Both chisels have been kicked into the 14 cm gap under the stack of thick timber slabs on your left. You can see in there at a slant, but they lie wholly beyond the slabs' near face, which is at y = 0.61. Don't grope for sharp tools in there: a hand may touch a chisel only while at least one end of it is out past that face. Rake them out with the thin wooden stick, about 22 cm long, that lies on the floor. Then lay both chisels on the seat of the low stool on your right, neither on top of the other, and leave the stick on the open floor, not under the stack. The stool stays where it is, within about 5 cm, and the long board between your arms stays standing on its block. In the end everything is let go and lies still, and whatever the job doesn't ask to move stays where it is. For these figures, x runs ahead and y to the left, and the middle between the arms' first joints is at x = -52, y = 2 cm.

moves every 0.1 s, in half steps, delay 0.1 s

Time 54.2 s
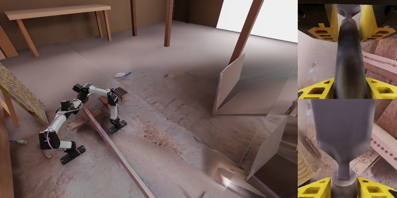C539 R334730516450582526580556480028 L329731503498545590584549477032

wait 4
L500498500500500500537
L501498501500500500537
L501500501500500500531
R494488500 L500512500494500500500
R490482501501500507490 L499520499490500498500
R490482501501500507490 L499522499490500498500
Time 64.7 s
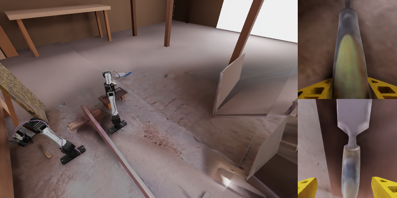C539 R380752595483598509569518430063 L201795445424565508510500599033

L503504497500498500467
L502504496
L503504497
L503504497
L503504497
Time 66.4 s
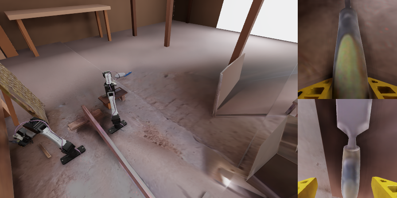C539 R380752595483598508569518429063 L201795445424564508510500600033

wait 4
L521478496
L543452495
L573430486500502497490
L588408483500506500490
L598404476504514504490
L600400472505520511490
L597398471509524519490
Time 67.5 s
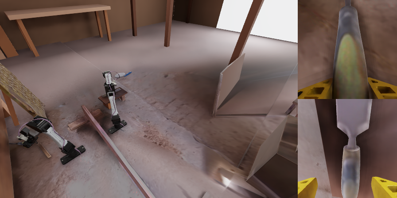C539 R380752595483598508569518429063 L221793438432573505510503599033

L591398468511526523490
L588396471512530524490
L588394477511532526490
L591388494508542526490
L596388508506548524490
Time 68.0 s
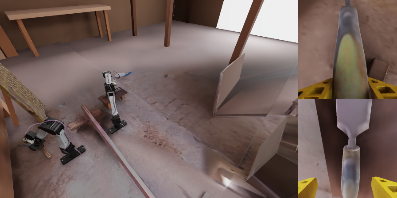C539 R380753595483598508569518429063 L248785427436576512519501598033

L591386532502558523490
L591388549501564518490
L586394565498568516490
L582392569497568514490
R492474483508496506500 L576380571497568517490
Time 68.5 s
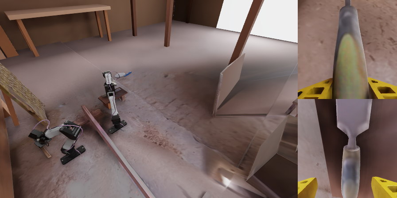C539 R380753595483598508569518429063 L269772429441576528546503589033

R484448463515490510500 L576372574499568520490
R473408437526484519500 L580376576501568521490
R461362427540478528500 L584382577502566523490
R449352411546474531500 L585390584506566524490
R445368401542472529500 L583394590511562526490
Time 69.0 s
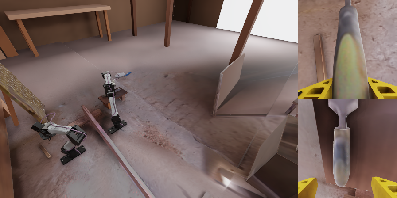C539 R379745586478597514571525434063 L285757440455579542576509565033

R445406390531472523500 L575402597516558532490
R446428385524472519500 L567406602523554536490
R449440383521472516500 L558408605530546538490
R452438380519476515500 L548404609537540539490
R454436379519478515500 L539398617544538541490
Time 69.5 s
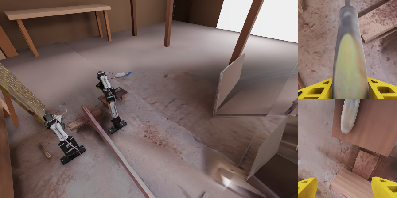C539 R370731562465591523578541453063 L304751457471577557595516527033

R457436376518480516500 L536396623548536539490
R461440377517482515500 L538396627550536535490
R466444377517484515500 L540396630551538534490
R464450380515486513500 L545392631554540531490
R463456383512490510500 L550384631557542528490
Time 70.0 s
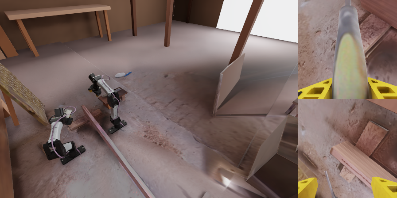C539 R359721536454586523581551472063 L315747475479570568596528500033

R445468398511496509500 L557378633559546527490
R430480412508504506500 L562370635559550527490
R428484439507510507500 L558360625562546524490
R427484461507514510500 L554352615563542520490
R454480489505516511500 L540360583560532514490
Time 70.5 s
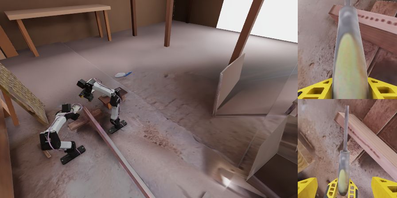C539 R346720513453586521585551483063 L325747494491566575589539476033

R476472504505514514500 L528370559555522509490
R491466508505510514500 L520376539551516504490
R496466507505506514500 L518382533548514501490
R496468504505504514500 L519386532545512501490
R494470503504502513500 L518386530544512500490
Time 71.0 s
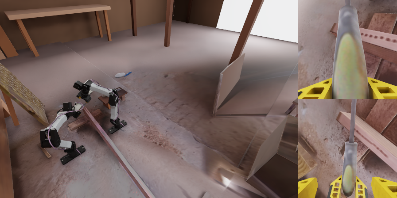C539 R342721513454585525583551479063 L327744499494561579585544472033

R496472501504500513500 L515394527542510501490
R500476500503500509500 L511412523535508500490
R501486499 L505444517525504501490
R501492499 L502472514514502500490
L498488510507500502490
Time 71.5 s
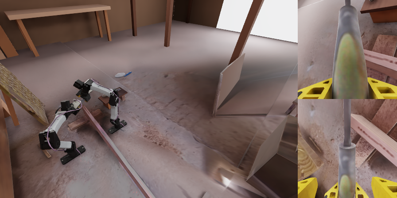C539 R341717513450582527580556479063 L329731502499546589584548476033

L497496506
L497502503
L499506501
L499508501
L499508499
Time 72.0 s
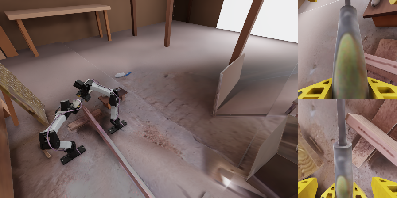C539 R341717513450582527580556479063 L329730503499543590584550477033

L499508499
L499508499
L499508499
L499508499
L499508499
L499506499
L499506499
L499506499
L499506499
R489518505 L499506499
R479534509 L500506500
R479534509 L501506499
R474540511 L500504500
R473534512 L500504497
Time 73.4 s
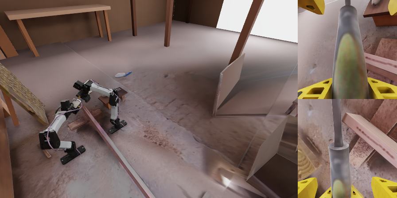C539 R340720513451583527581555479063 L329730503498544590584550477033

R471540513 L500504497
R476534512
R476530512
R477528511
R480530511
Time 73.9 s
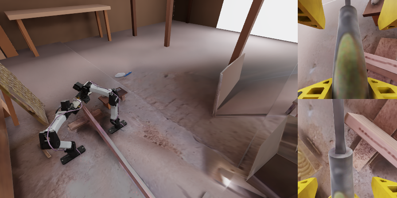C539 R337724515450582527580556479063 L329730503498544590584550477033

R481532509
R481532509
R483530508
R486526508
R490522507
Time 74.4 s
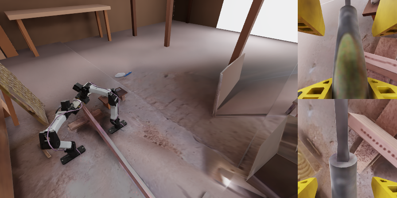C539 R335727516449582527580556479063 L329731503498545589584550477033

R491518505
R494520506
R496520504
R496520504
R494516503
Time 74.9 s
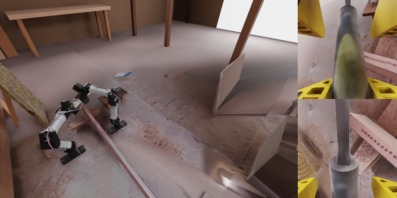C539 R335728516449582527580556479063 L329731503498545589584550477033

R496508501
R497504500
hold
hold
R501498501500500500460
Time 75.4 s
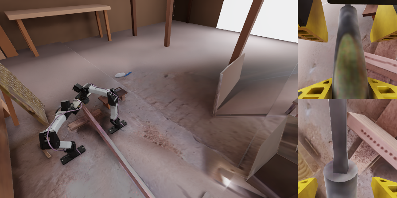C539 R334730516450583526581555480063 L329731503498544590584550477033

R501498501500500500460
R501498501500500500460
R503500500500500500470
R503500500500500500470
R503500500500500500470
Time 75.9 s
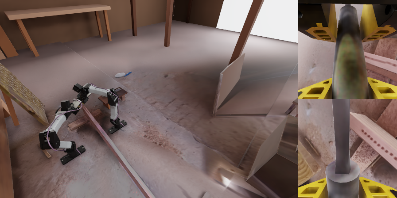C539 R334730516450582526581556480030 L329731503499545589584550476033

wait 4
L499498501501498499535
L500498503501498499535
L499498501501498499530
R499492499 L500504500
R497488500 L500508500
R497490500 L500508500
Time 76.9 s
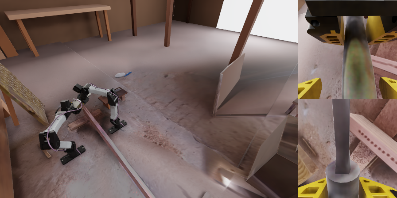C539 R334731516451583526582554480030 L329729503498543590584550478067

R497490500 L500508500
R496490498 L501494469
R497490500 L503480439
R508482531 L494464404494496494500
R520472561 L485458385492490488500
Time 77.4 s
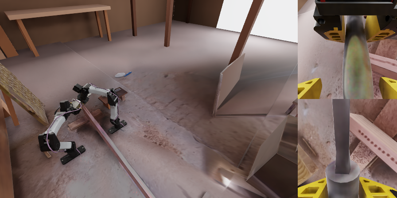C539 R335731517451583526582554479030 L329727498498542591584550479067

R538468596500504503490 L469476406485480478500
R552468605499502501490 L461494430480472470500
R574492592493504496490 L459512451477470464500
R587512577487508493490 L457522458474468461500
R597530562483512491490 L456518459477468461500
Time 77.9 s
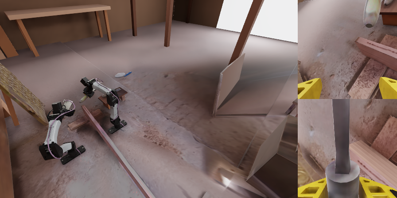C539 R345727539453583531578555470030 L321719483488545589592539493067

R602540555480514491490 L459508459481468460500
R605550552478516491490 L460506461483468459500
R602554555476518489490 L463506461483468459500
R593560558473516489490 L463506461483468459500
R585564560472512488490 L464508459483468459500
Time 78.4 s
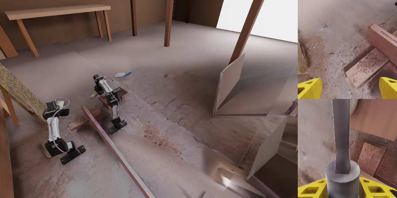C539 R368731555463587533572549451030 L310719477477556580597518515067

R573578566468510486490 L473506462487474463500
R566580570468508486490 L482508467488480467500
R558572572472504488490 L498508477491490476500
R555564575475504488490 L507506487495496483500
R552566572473504487490 L513502493497502489500
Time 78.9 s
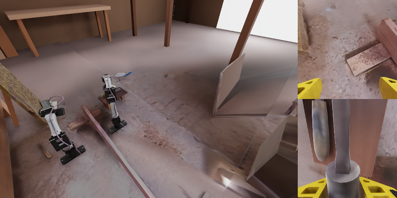C539 R385744571476594522569533435030 L302720472474566571595503531067

R551572568471504486490 L511500495499502493500
R539576541471502484490 L509498495499502496500
R525578515469500482490 L507498496
R512570492472498482490 L506498497
R507562487476498487490 L503498497
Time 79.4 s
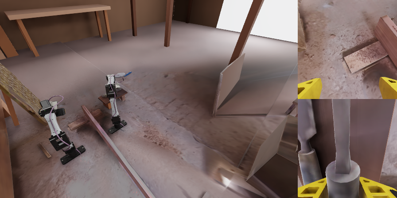C539 R393757584485598512568519429030 L303721471476567570595500531067

R502552484482498490490
R498548483482496492490
R496544482483498494490
R496540482483498497490
R498536480483498497490
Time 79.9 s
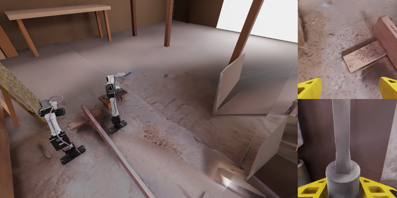C539 R394761585489599508568513428030 L304721471477567570595499531067

R496532479483498497490
R496532479483498497490
R496532479483498497490
R498528480486498497490
R499518484489498497490
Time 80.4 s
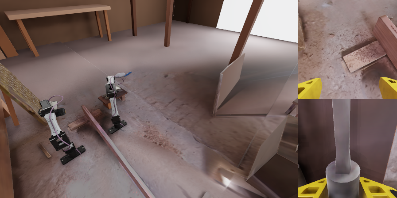C539 R394764584490599505569511428030 L304721471477567570595499531067

R500506489493500498490
R502498493
R500496497
R500496497
R500496497500500500525
R502496496500500500525
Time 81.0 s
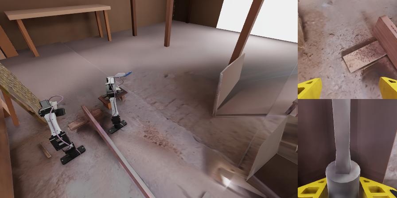C539 R394766583491600502569508428031 L304721471477567570595499531067

R502496496500500500522
R504498496
R501498501
R501498504
R500468506508500506500
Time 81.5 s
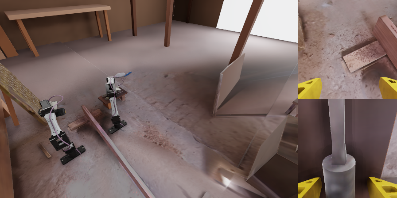C539 R394765582491600500569507428054 L304721471477567570595499531067

R500438506512500510500
R496402496521498516500
R492370486531496521500
R490356460536490524500
R489358445538488522500
R487384446533488518500
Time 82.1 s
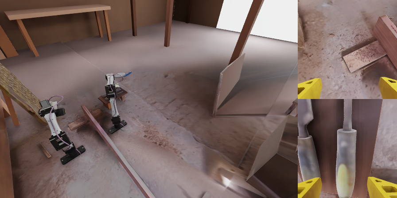C539 R392748578483598514570522432054 L304721471477567570595500531067

R487414449525488515500
R491458470511490509500
R489486488504492507500
R489500500501494504500
R489500503501494504500
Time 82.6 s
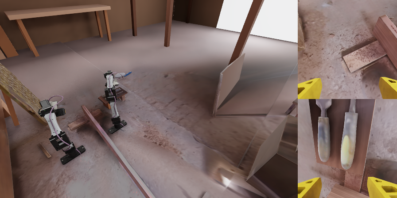C539 R393734570477594525570534438054 L304721471477567570595500531067

R490500504503494503500
R490500504503496503500
R491502505
R494500506
R497498506
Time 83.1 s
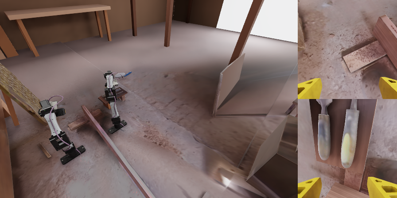C539 R392734570475594524571535439054 L304721471477567570595500531067

R497496506
R498498504
hold
hold
hold
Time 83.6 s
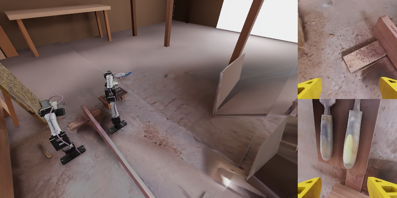C539 R391734571475593526571536440054 L304721471477567570595500531067

hold
hold
hold
hold
hold
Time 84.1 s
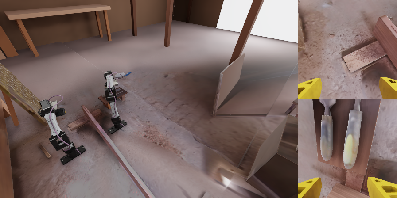C539 R391734571475593526571536440054 L304721471477567570595500531067

hold
hold
hold
hold
hold
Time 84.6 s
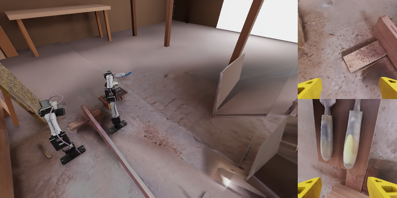C539 R391734571475593526571536440054 L304721471477567570595500531067

hold
hold
hold
hold
hold
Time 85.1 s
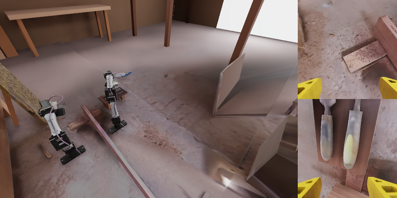C539 R391734571475593526571536440054 L304721471477567570595500531067

done
